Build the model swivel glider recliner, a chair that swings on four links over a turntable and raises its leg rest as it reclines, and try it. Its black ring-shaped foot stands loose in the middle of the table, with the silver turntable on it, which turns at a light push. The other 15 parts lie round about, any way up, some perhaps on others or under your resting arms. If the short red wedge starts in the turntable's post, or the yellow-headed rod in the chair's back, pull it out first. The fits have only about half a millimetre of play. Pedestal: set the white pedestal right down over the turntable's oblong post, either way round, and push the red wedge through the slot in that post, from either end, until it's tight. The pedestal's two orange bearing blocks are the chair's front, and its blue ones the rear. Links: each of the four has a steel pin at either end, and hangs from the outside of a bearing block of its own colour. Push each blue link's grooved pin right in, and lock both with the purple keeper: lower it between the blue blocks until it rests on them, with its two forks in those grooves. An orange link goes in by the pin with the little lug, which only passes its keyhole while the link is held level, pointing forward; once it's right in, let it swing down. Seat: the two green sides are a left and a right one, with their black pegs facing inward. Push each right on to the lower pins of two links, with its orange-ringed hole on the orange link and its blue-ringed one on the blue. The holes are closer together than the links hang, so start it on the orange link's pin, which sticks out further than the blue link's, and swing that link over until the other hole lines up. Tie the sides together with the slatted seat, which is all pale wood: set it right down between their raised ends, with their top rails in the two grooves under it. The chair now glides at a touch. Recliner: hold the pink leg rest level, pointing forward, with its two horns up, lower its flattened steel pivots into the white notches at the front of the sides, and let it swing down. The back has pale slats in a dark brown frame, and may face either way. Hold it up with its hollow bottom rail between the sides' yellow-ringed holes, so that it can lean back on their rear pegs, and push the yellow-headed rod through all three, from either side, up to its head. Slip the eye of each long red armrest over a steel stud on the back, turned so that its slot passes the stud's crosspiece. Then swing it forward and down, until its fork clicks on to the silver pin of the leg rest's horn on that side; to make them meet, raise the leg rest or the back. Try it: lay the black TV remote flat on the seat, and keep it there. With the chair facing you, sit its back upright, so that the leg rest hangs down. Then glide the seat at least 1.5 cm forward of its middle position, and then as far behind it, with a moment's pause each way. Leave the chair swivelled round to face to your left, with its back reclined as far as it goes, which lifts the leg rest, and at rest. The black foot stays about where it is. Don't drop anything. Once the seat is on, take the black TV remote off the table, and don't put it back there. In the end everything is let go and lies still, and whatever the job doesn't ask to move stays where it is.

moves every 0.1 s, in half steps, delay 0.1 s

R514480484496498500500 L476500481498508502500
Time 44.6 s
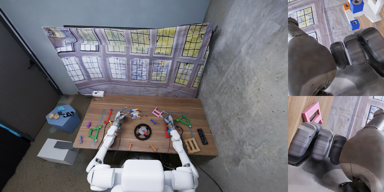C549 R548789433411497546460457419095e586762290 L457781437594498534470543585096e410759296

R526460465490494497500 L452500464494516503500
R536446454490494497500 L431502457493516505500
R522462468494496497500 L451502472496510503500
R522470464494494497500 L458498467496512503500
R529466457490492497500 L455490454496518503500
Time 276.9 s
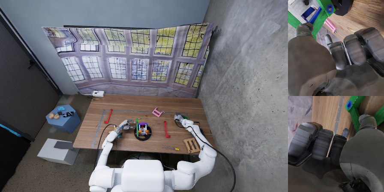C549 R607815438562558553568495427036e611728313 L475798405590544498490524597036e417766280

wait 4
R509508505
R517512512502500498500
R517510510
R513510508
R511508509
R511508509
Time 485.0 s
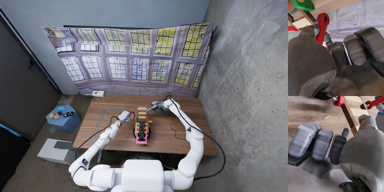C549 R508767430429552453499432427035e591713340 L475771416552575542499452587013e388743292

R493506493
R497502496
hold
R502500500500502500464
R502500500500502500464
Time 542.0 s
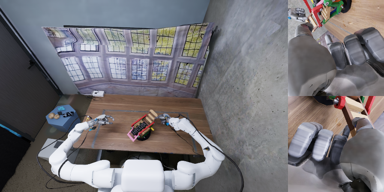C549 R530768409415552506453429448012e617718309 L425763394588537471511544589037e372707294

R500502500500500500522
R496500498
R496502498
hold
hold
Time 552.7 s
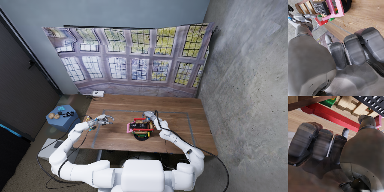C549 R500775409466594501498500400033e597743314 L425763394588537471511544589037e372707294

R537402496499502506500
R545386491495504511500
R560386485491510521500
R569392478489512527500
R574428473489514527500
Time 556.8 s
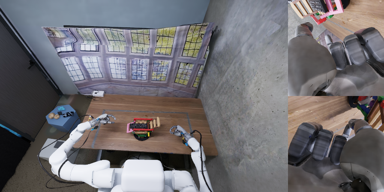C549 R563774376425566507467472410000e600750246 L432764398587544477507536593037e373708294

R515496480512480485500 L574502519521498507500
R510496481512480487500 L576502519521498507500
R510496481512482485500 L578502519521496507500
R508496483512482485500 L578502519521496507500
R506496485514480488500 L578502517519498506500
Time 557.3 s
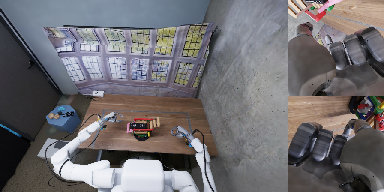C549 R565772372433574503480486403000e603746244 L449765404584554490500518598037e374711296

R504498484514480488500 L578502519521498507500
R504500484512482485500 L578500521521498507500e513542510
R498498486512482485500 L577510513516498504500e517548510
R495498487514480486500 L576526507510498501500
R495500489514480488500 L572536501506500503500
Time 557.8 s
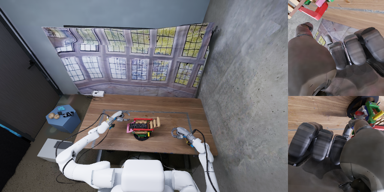C549 R564772368441581501495498400000e605744245 L464766409581559501497503600037e376718299

R491500489516476484500 L548516500
R485502488518472480500 L522504499
R479500489520470480500 L504500500
R477502489520472480500
R475502489520472480500
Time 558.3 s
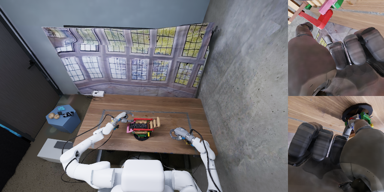C549 R561773365456590503521514403000e608743250 L472770408580560502497501600037e378723300

R473502489518470480500
R475502491518470480500 Le503512494
R473502491520470480500 Le503512492
R471502490520470482500
R471502492520470482500
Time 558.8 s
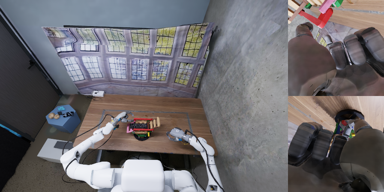C549 R554774361471595510548523415000e611742256 L472770409580560502497501600037e379724300

R470502494520470480500
R469502492520470480500
R465502492520470480500
R463502492520470480500
R461502493522468481500
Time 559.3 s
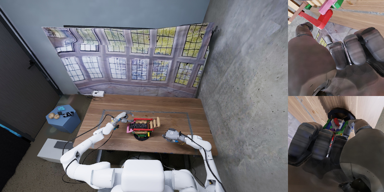C549 R548777359485597521571525435000e612743263 L472770409580560502497501600037e379724300

R461502493522468481500e512488534
R458502495520470482500e514484534
R457506493518470480500 Le503512494
R448510494520468480500 Le503512492
R442510497520468480500
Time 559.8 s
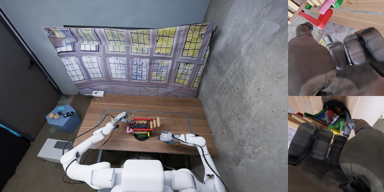C549 R539779358494594534588521457000e613742271 L472770409580560502497501600037e379725299

R436510500520468482500e512480550
R433512502520468482500e518470554
R432518500520468480500
R430518500518470482500
R448508498511480489500e502484549
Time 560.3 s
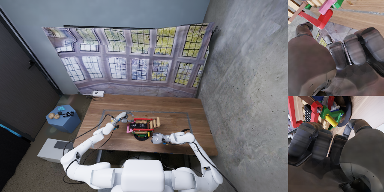C549 R525784359499587549598510484000e613740283 L472770409580560502497501600037e379726299

R457506503511484491500e507476545
R467512508511484489500
R461512503509484491500 Le503512494
R467508504507486493500 Le503512492
R477504503505490495500e502482530
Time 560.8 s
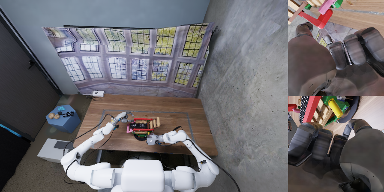C549 R516786360499583556600502498000e612739294 L472770409580560502497501600037e379726298

R487504509504494497500e511474525
R497506512
R495506509
R494506513
R494506513500498498500e502486520
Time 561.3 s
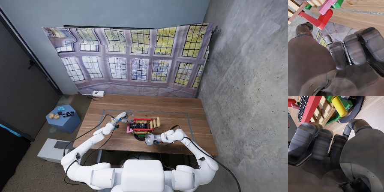C549 R513788363499581558600500501000e611737299 L472770409580560502497501600037e379727298

R495506511e506482519
R499502508
hold
hold
hold
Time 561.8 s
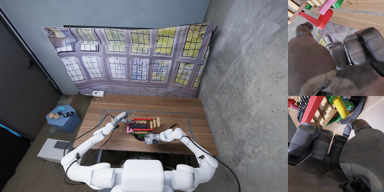C549 R512789364499581558600499503000e611736301 L472770409580560502497501600037e380727298

L510506501500502498500
L518510502
L520510500
L518508500502502498500
L514508502
L514506502
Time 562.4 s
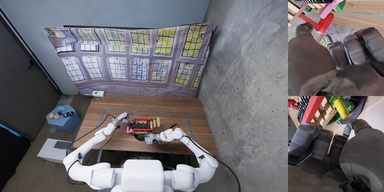C549 R512789364499581558600499503000e611735301 L475772409581559501498500600037e381730299

L514506502
L514508502
L510506501
L504500500
hold
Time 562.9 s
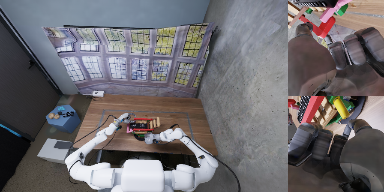C549 R512789364499581558600499503000e612735301 L477774409581559501499500600037e383732300

L500498500500500498461
L500498500500500498461
L500500500500500500489
L502500498500500500492
L502500500500500500492
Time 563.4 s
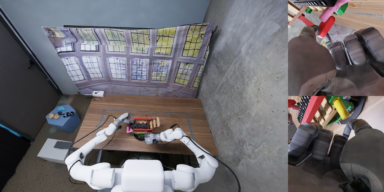C549 R512789364499581558600499502000e611735302 L477774409581559501498500600010e383732300

L502500500500500500492
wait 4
R501500506
R501498512
R500498516
R498498516
R498500516e503486512
R498500516e504484515
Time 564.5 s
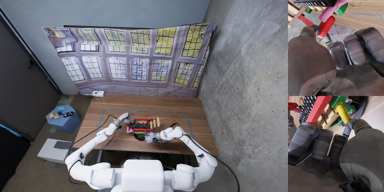C549 R513788367499581558600499502000e611735303 L477774409581559501498500600010e383733300

R501500512
R501500508
R503500508
R503500508
R503500508
R503500508
R501500508
R501500508
R503500508
R503500508
R503500508
R503500506
R503500506
R503500492
R505500478
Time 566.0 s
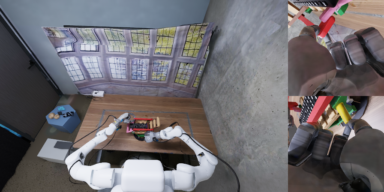C549 R512788368499581558600499503000e612733304 L477774409581559501498500600010e383733300

R525498461 L502500498
R542496449 L506500499
R561498459500498500540 L504500500
R570498474500498500540
R548500488500500498526
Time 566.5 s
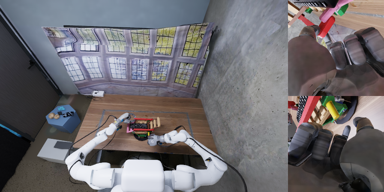C549 R523787360498581559600500503034e620723293 L478774409581559501498500600010e383733300

R548500490 L500502500500500500528
R558500485e520448452 L500502500500500500528
R550502490e511478461 L500500500500500500520
R548502490
R558500487
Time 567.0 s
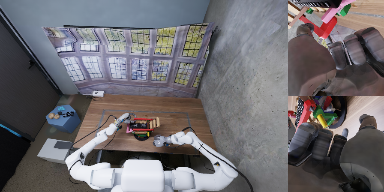C549 R534786358498581559600500503037e625713284 L478774409581558501499500600033e383733300

R551504492
R520506488e499516478
R503502492e499520490
L482478502
L464454500
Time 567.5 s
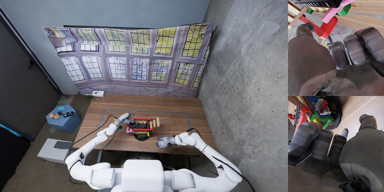C549 R541787357499581559600499503037e625710280 L478774409581558501499500600033e383732300

R498502496e495540493 L444446499
R498502496e493552491 L434456494
R494498499 L434468494
L431480488
Re489550493 L425488483
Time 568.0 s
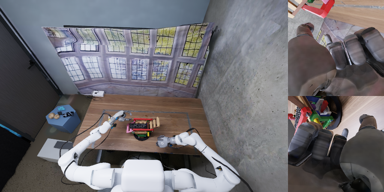C549 R540787357499581559600499503037e624716279 L464762408582558501499499600033e377722296

Re485560492 L422498483e485476470
R498496502 L422502481e489480471
R502496504 L424504479
L428510477
Re492526497 L451506486
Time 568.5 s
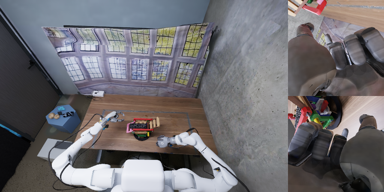C549 R540787357499581559600499503037e623720278 L448760403582558501499499600033e374716291

Re492526497 L461506489
L465502490e500502484
L463502492e500506482
L471504490
L477508489
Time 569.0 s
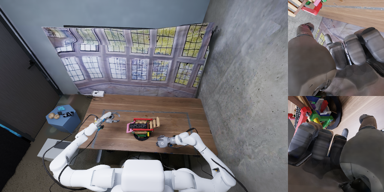C549 R540787357499581559600499503037e622723278 L439760401581559501499499600033e373714288

L481504494
L480502496
L482500496e502514486
L482502496e502518482
L485504494
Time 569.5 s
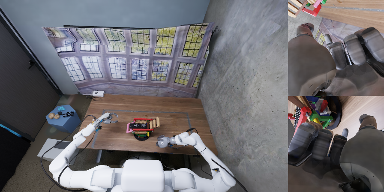C549 R540787357499581559600499503037e622724278 L435760400581559501499499600033e373714287

L491508495
L496504498
hold
hold
hold
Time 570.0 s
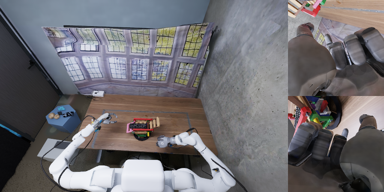C549 R540787357499581559600499503037e622724278 L433760399581559501499500600033e373716285

hold
hold
hold
hold
hold
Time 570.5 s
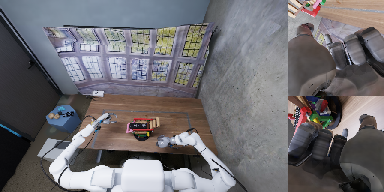C549 R540787357499581559600499503037e622724278 L433761399581559501499500600033e373716285

hold
hold
hold
hold
hold
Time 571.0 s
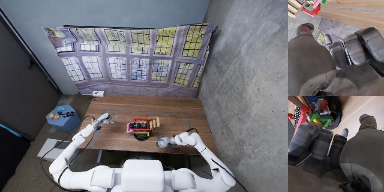C549 R540787357499581559600499503037e622724278 L433761399581559501499500600033e373716285

done
